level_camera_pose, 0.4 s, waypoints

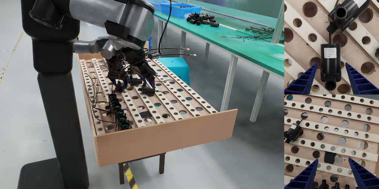R 37 488 987, 42 87 26, 53 0 -85, 73. L -128 627 1245, 17 94 29, 90 -2 -44, 70. Camera 666, 0 48 88, 100 0 0
R509622497542587526553500415073 L468657561517594529590498456070

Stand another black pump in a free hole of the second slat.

R509622497543586526553500415074 L468658562516594530590498457028
